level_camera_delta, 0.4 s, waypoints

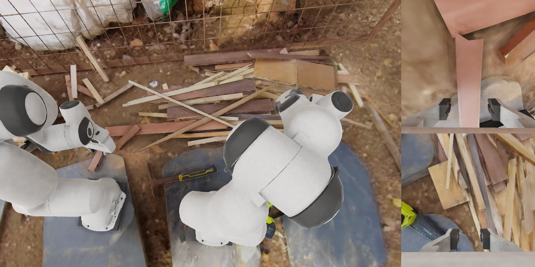R 418 918 244, 1 100 0, 29 0 96, 31. L -470 1050 160, 5 87 -49, 95 -19 -24, 53. Camera 1098, 0 97 23, 100 0 0

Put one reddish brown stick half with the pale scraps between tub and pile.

R499500499500500500501 L501513492499502499499
